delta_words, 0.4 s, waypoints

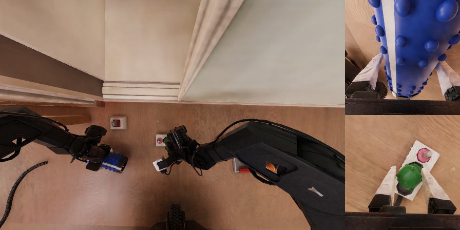R -24 510 -181, -45 87 -19, -45 -4 89, 39. L -341 524 -244, -10 82 -57, 23 57 79, 77. Camera 605, 0 100 -3, 100 0 0

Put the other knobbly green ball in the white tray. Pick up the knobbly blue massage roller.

R right 32 down 13 away 15 tipnear 1 cw 2 tipright 1 close 39 L right 43 up 13 away 40 ccw 4 tipright 2 close 40
